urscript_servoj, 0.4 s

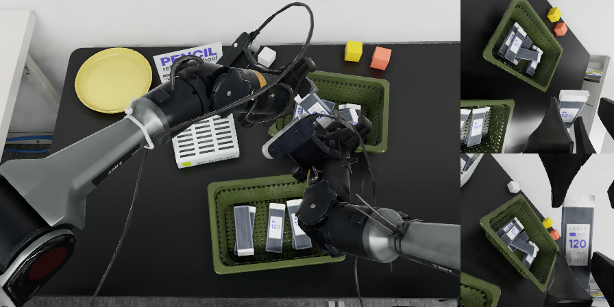R joints 57 93 -39 -88 56 80, 325 -146 231, 86 -17 -47, 26 -65 71, 31. L joints -42 109 -87 -22 30 -55, 362 -96 266, 37 -61 -70, 25 -66 71, 47. Camera -3 0 847, 42 2 -91, -2 -100 -4
servoj([0.9991, 1.6235, -0.6807, -1.5350, 0.9769, 1.3927]) # right
rq_move(176) # right
servoj([-0.7341, 1.9062, -1.5217, -0.3798, 0.5257, -0.9551]) # left
rq_move(135) # left

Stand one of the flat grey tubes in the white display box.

rq_move(202) # right
servoj([-0.7297, 1.9468, -1.5396, -0.4406, 0.5044, -0.8944]) # left
rq_move(137) # left
